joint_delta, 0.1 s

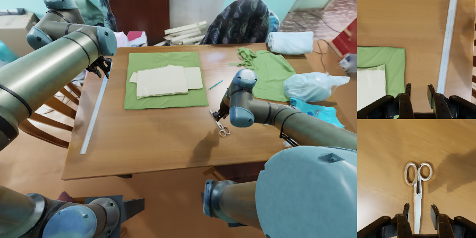R joints 75 -89 134 -135 -90 -37, 406 -275 62, 0 0 -100, -38 92 0, 38. L joints 78 -74 91 -108 -90 -12, 607 304 200, 0 0 -100, -1 100 0, 31. Camera 73 0 757, 44 -7 -90, -8 -100 3

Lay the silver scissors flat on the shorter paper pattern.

R498502503496500499500
